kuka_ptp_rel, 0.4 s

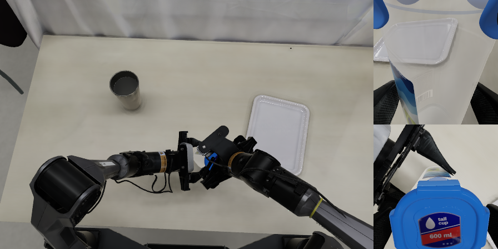R joints 50 80 -57 -8 48 11, 222 -62 189, 31 25 -92, 68 -73 3, 90. L joints -34 110 -36 53 -51 1, 241 -34 104, 20 -88 -43, -95 -7 -30, 73. Camera 52 18 912, 34 1 -94, 3 -100 0

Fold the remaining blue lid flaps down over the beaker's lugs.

R: PTP_REL {A1 0.09, A2 0.31, A3 -0.19, A4 -0.34, A5 0.11, A6 0.18}
R: GRIP(99.4)
L: PTP_REL {A1 0.09, A2 0.26, A3 0.04, A4 -0.10, A5 -0.36, A6 0.05}
L: GRIP(54.5)
